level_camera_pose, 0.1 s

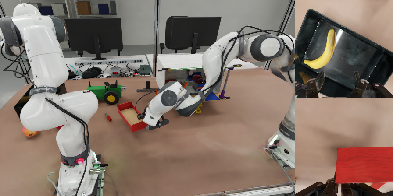R -19 633 800, -33 74 59, -87 1 -50, 4. L -728 534 1053, -1 100 1, 62 1 -78, 59. Camera 723, 0 53 85, 100 -1 0
R495658450467574559413501450004 L318634513499600501562501422059

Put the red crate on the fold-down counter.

R497657451466572560413501450000 L318634513499600501562501422060
